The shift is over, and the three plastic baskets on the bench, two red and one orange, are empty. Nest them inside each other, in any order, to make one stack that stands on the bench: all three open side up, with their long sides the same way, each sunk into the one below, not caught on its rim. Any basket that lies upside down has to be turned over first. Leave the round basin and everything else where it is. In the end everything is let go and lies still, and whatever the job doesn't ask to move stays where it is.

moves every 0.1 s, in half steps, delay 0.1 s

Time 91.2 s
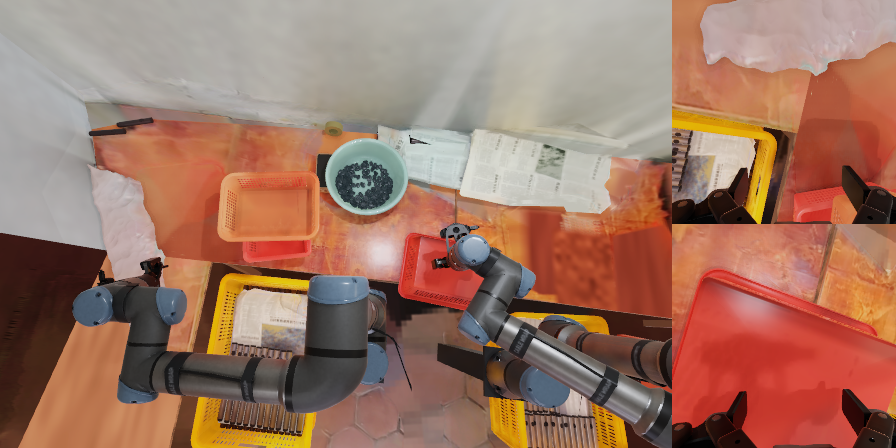C575 R599775284522597505596478515087 L377747272497597526488474596087

R514456359523404452500
R520458380528402453500
R522458402531400456500
R521462427536400459500
R513464449536402465500
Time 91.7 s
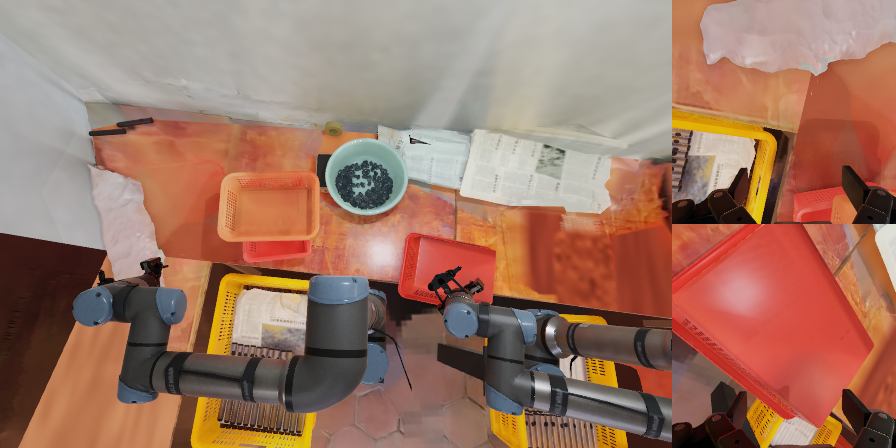C575 R600768262536586535566450556087 L377747272497597526488474596087

R504468467538408469500
R494472479536414475500
R484476487532422480500
R481480492528432484500
R480484496523446488500
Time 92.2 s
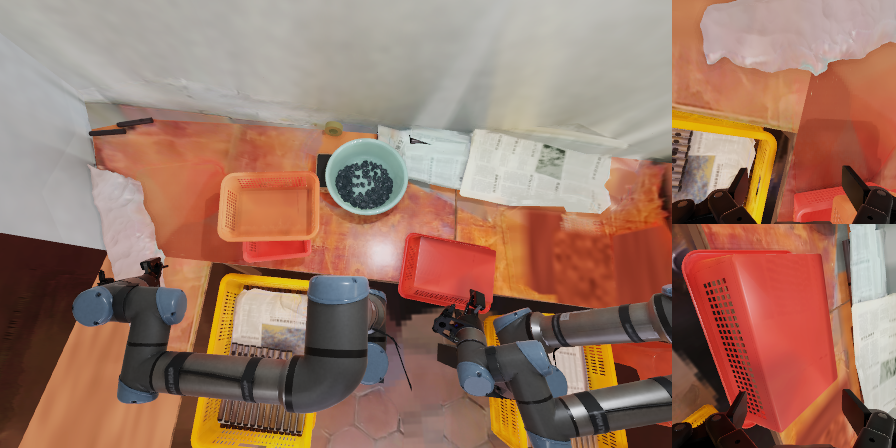C575 R601764258527574562532433567087 L377747272497597526488474596087

R481490498518460491500
R487494500512474494500
R492496501508486496500
R496498502504492498500
hold
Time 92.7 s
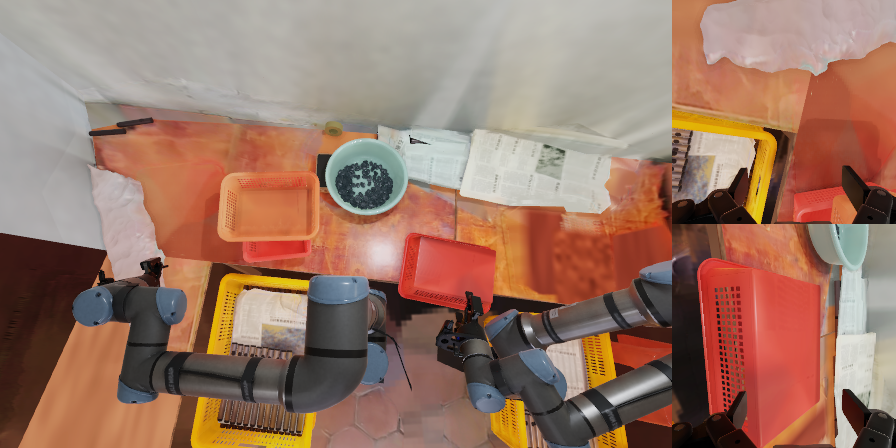C575 R598762257516567572515426565087 L377747272497597526488474596087

hold
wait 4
R500502497
R495504496503502497500
R489510491507504495500
R481516485512506492500
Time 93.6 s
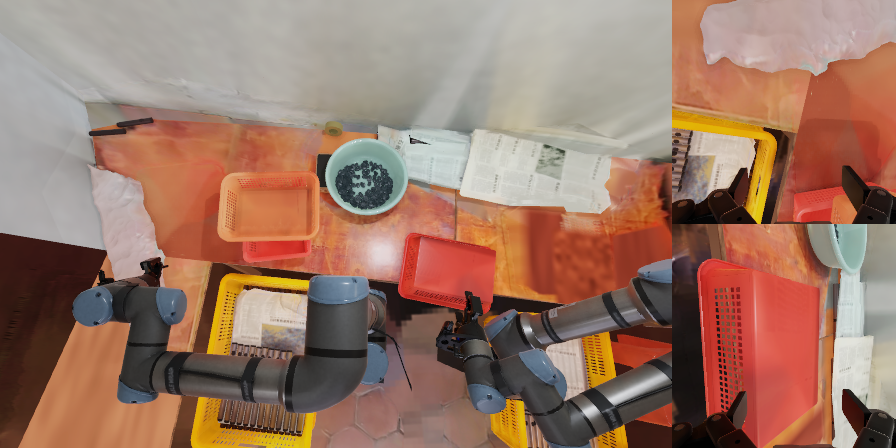C575 R598762257516566573514425565087 L377747272497597526488474596087

R474524479517508488500
R466532475521510486500
R461540469527512483500
R458548466532512482500
R458558463539512480500
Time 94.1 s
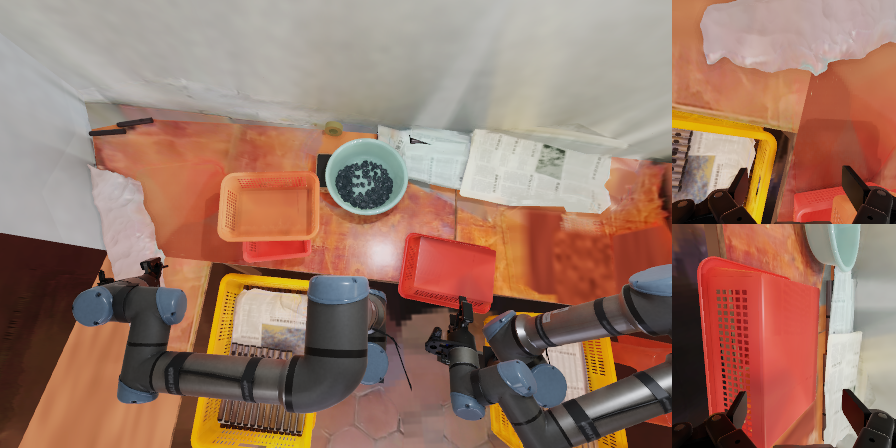C575 R594767254524556579511418556087 L377747272497597526488474596087

R461566463545512480500
R465576464549510481500
R472582465554508482500
R478588467558504483500
R487592472559500484500
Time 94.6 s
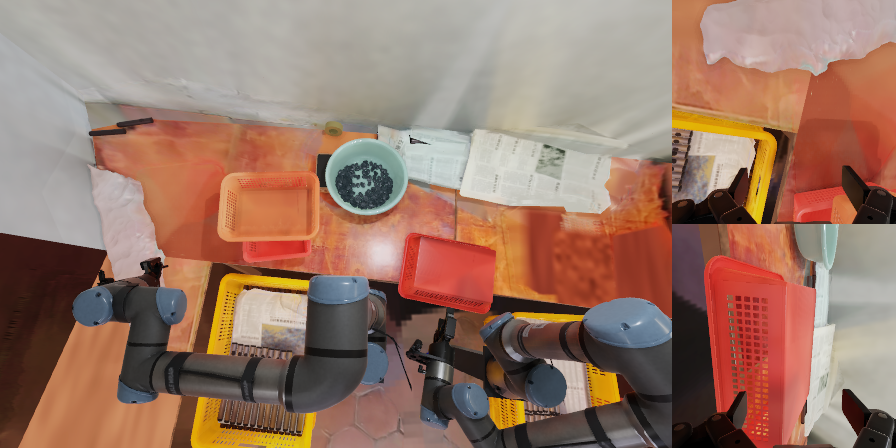C575 R588778249534532588504406533087 L377747272497597526488474596087

R495592478561498485500
R504592485563494486500
R512588492561490488500
R520584498560488489500
R526576503556486491500
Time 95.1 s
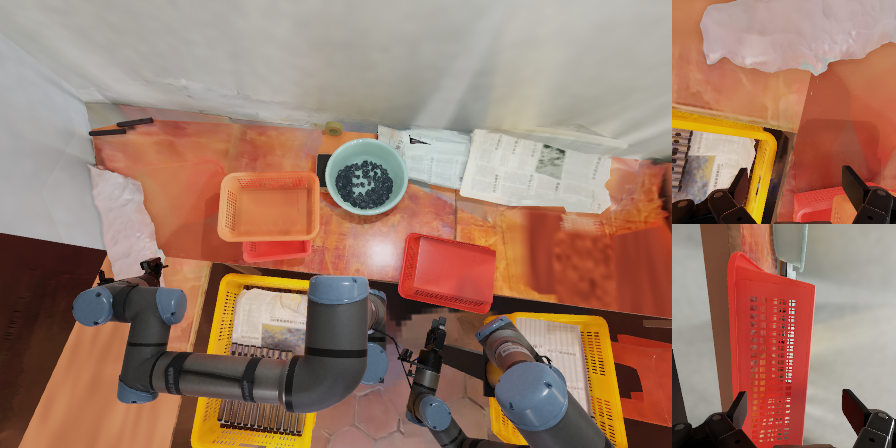C575 R588791246533500595495400502087 L377747272497597526488474596087

R529568508553484492500
R531558512549484493500
R530548514543484494500
R529540515537484496500
R523530513528486497500
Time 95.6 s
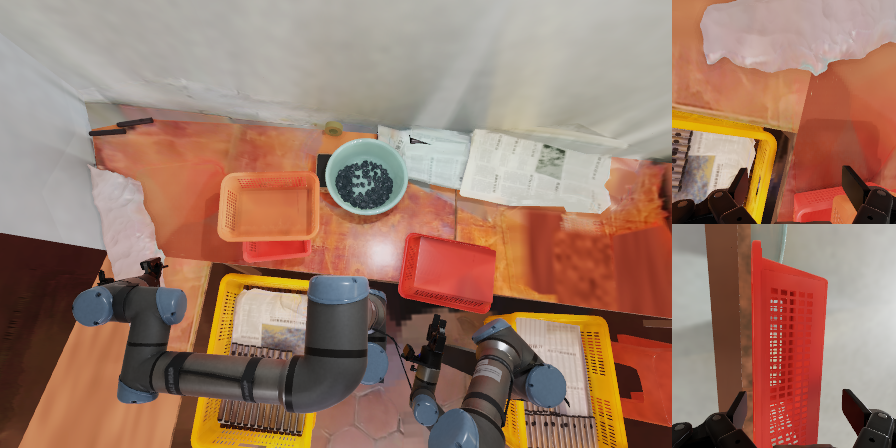C575 R592800248524474594492403476087 L377747272497597526488474596087

R517522511521490499500
R512514507513494500500
R507510503507496501500
R504506501
R501504498
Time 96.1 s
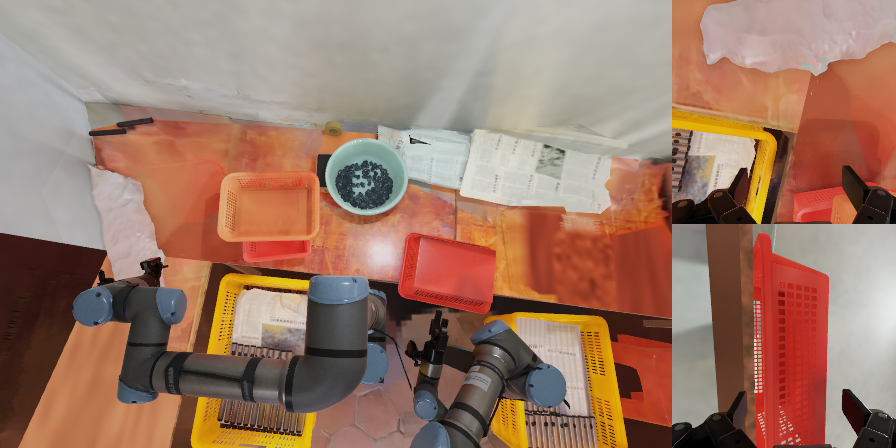C575 R594802249520466592493406467087 L377747272497597526488474596087

hold
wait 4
R504498511
R508494522
R513490531
R517486539501500498500
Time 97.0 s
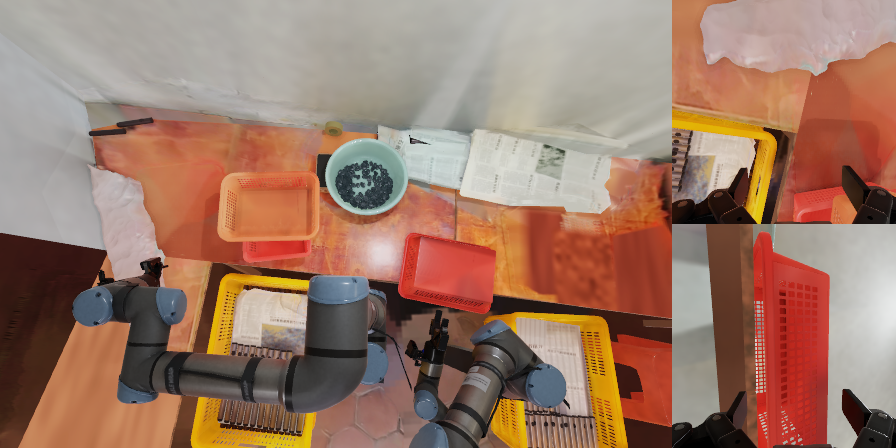C575 R595802250520466592493406467087 L377747272497597526488474596087

R514488534
R512486536
R511484537
R510480539
R510478542
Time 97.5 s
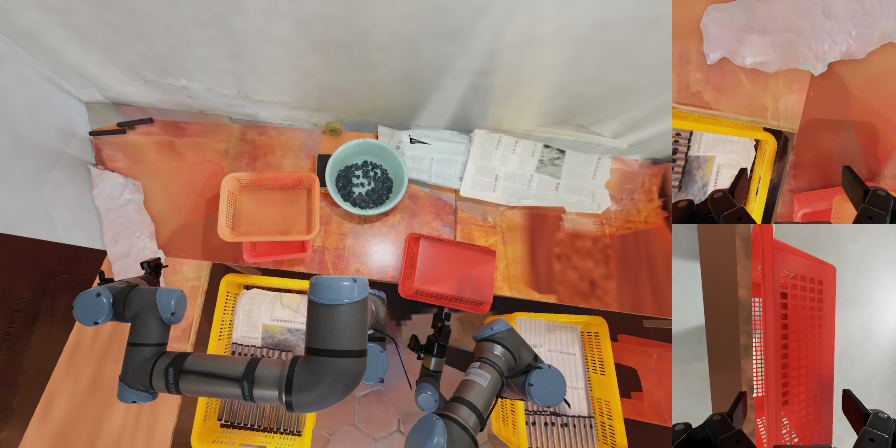C575 R597801255520466592493406466087 L377747272497597526488474596087

R506482533
R508482535
R508480535
R508480538
R508474532
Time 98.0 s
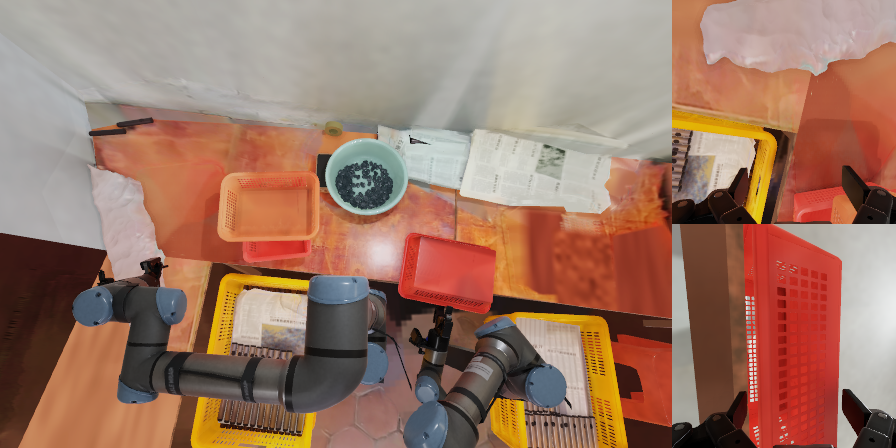C575 R598798261520465592493406466087 L377747272497597526488474596087

R505470525
R505462517500500500485
R502456510500500500485
R502452507500500500485
R501450506
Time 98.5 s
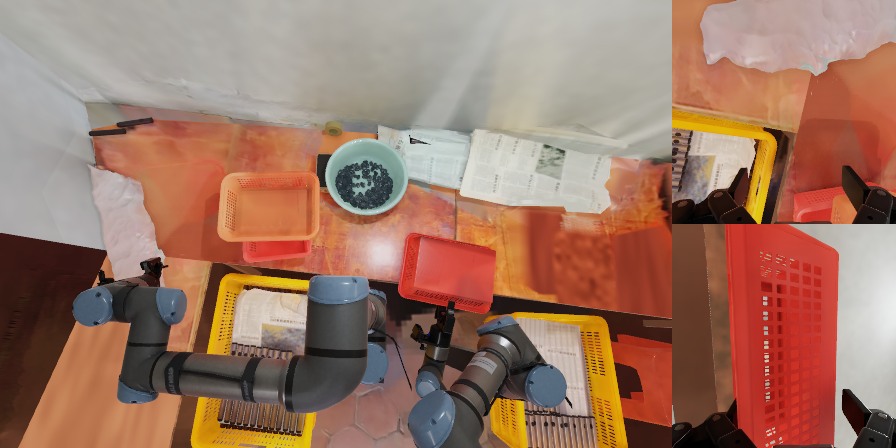C575 R599793264520465592493406466079 L377747272497597526488474596087

R501458506500500500494
R502458507500500500485
R502458510500500500485
R504454511500500500485
R503452513
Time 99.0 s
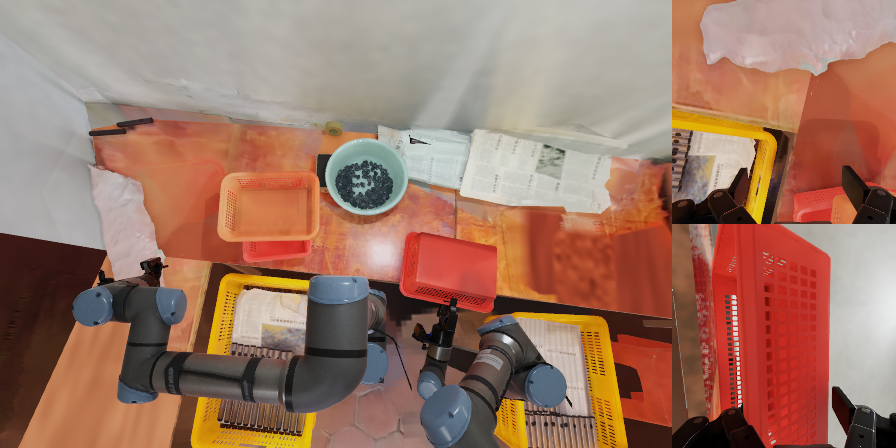C575 R599787264520465592493406466068 L377747272497597526488474596087

R503456513500500500494
R503456515500500500486
R503456518500500500486
R505456519498500499486
R505454522
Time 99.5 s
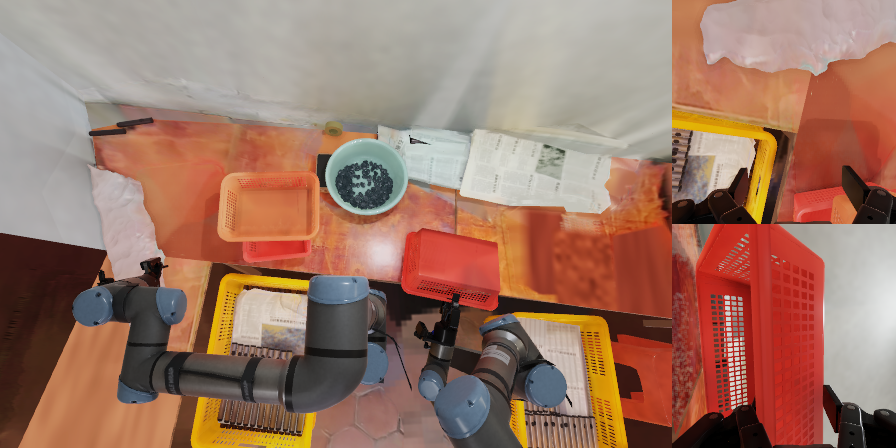C575 R599781266520465592493406466053 L377747272497597526488474596087

R506456521500500497495
R507458523501500498489
R507458526501500498489
R507460529500500500489
R509458530
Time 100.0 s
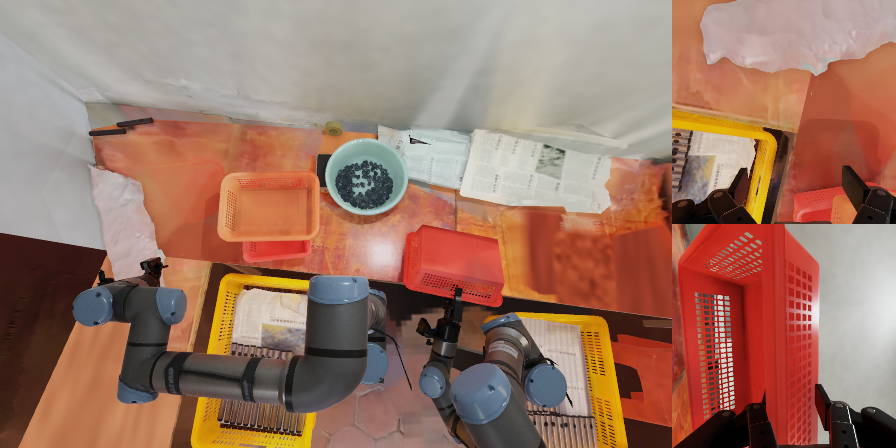C575 R600774270520465592493406466037 L377747272497597526488474596087

R508458532500500500495
R505466525
R507468526
R507468526
R506466528
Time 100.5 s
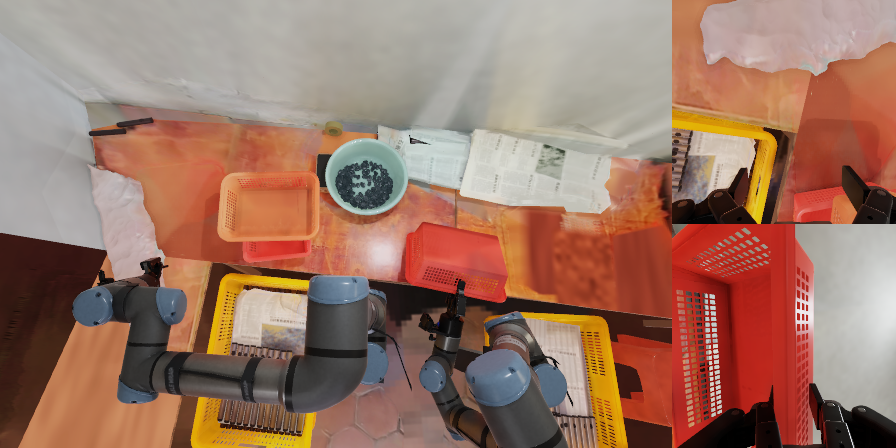C575 R601769274520465592493406466032 L377747272497597526488474596087

R506464531
R508464532
R508464532
R508468535500500500468
R508470538500500500468
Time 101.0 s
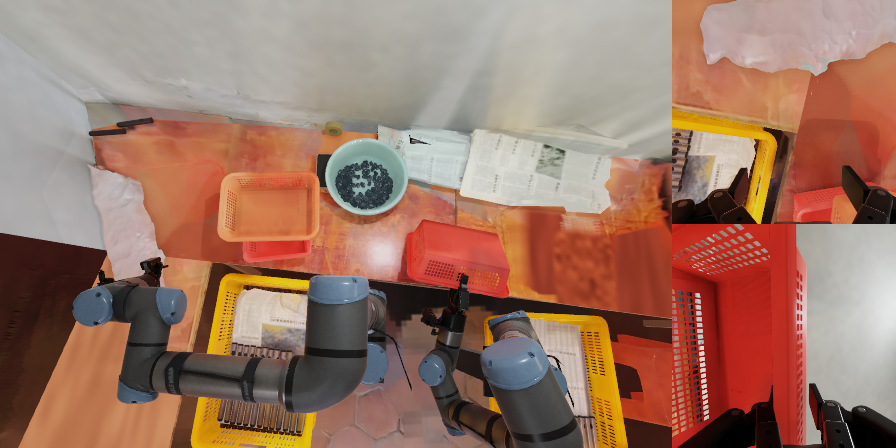C575 R602764278520465592493406466032 L377747272497597526488474596087

R507472539500500500468
R509476540
R508478538497500500478
R507482536497500500479
R505486529497500500480
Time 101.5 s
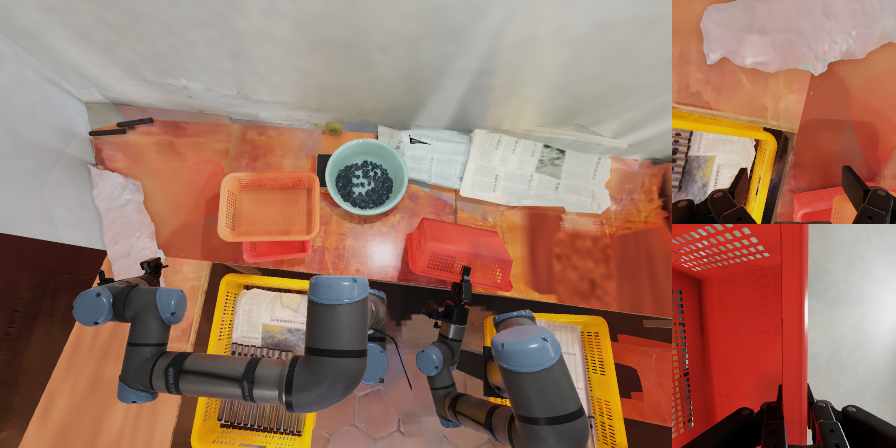C575 R604759284520465591492406465019 L377747272497597526488474596087

R504488521499500502481
R501488514499500502482
R501480508496500502490
R501470506493500502490
R500462503490500502490
